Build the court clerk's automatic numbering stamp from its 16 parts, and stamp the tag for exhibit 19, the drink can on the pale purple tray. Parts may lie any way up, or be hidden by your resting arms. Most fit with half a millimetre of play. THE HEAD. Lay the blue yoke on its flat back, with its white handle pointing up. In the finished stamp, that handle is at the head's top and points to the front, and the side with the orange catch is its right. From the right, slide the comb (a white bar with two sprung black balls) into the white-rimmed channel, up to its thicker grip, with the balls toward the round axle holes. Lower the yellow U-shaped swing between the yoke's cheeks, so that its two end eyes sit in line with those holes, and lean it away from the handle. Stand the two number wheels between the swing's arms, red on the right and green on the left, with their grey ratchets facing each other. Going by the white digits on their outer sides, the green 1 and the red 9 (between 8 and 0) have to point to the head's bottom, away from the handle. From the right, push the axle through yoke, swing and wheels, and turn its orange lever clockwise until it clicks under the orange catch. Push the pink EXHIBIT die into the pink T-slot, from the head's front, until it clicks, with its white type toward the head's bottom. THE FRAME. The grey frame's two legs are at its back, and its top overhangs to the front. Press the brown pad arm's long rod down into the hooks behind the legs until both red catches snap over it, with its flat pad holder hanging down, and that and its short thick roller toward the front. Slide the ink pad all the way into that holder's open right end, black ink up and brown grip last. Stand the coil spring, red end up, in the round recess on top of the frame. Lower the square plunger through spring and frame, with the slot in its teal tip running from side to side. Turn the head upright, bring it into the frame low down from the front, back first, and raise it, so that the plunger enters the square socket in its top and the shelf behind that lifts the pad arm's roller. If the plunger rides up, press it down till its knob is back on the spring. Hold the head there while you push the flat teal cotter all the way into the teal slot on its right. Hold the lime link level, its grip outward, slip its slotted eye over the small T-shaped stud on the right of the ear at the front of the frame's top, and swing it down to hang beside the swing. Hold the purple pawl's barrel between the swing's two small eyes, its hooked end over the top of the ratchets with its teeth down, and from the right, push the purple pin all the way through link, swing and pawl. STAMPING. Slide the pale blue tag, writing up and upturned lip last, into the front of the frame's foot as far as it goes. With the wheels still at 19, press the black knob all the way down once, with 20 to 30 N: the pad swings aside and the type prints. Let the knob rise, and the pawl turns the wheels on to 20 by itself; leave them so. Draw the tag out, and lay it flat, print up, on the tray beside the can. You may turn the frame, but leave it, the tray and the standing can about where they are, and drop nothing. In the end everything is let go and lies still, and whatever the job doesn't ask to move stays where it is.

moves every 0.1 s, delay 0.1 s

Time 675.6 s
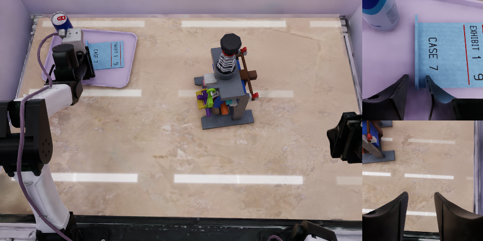C568 R584658310495558582600500506039 L417722391491554584599500511024

L503488471497498500500
L503484471498498501500
L503480473
L503477483
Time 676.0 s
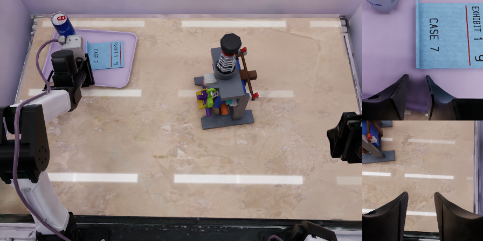C568 R584658310495558582600500506039 L417723383491559580599500511024

L503471484504499501500
L503466483506500501500
L503470485506500501500
L502473491506500501500
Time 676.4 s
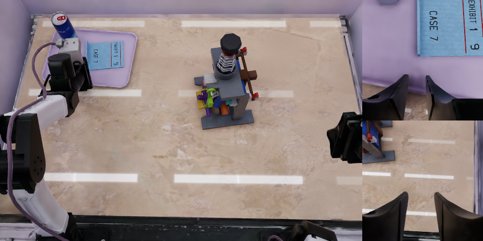C568 R584658310495558582600500506039 L418718378491558581599500511024

L501480498505499501500
L501488498503499501500
L501488498503499501500
L501488498503499501500
L501488499503499500500
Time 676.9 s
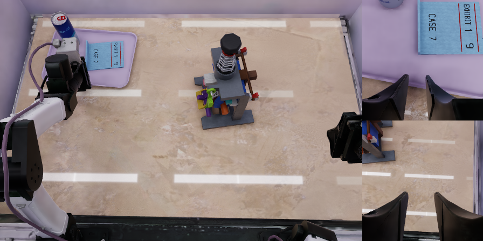C568 R584658310495558582600500506039 L418716377491557582599500511024

L502488501503500500500
L502492501
L501498501
hold
